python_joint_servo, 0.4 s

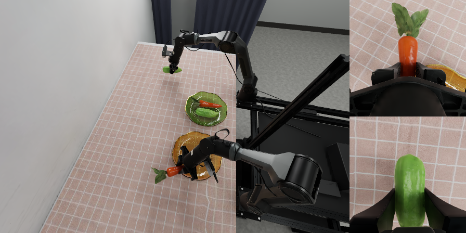R joints -14 123 -100 6 57 -24, 479 -401 68, 24 3 -97, 12 -99 -1, 40. L joints -26 89 -49 34 43 101, 317 231 90, 43 25 -87, 47 -88 -2, 28. Camera 308 407 821, 10 -51 -85, -98 -18 0
right.servo_j([-0.248, 2.152, -1.754, 0.112, 0.995, -0.422])
right.gripper.move(0.040)
left.servo_j([-0.456, 1.555, -0.850, 0.602, 0.748, 1.770])
left.gripper.move(0.028)

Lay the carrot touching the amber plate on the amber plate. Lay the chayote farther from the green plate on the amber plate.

right.servo_j([0.064, 1.909, -1.439, -0.063, 0.951, 0.305])
right.gripper.move(0.000)
left.servo_j([-0.789, 1.431, -0.668, 0.563, 0.731, 1.951])
left.gripper.move(0.000)
